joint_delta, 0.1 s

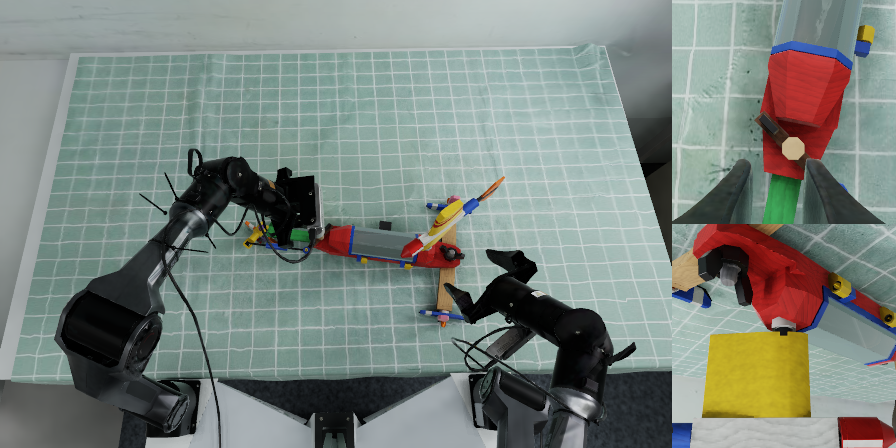R joints -29 46 -26 47 60 97, 200 -241 166, 59 40 -70, -58 81 -3, 93. L joints -23 101 -76 -34 58 81, 317 46 142, 3 -50 -87, -100 -3 -2, 20. Camera 6 0 928, 36 -1 -93, -2 -100 0

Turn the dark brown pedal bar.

R500500500500500500501 L495487465535545443499
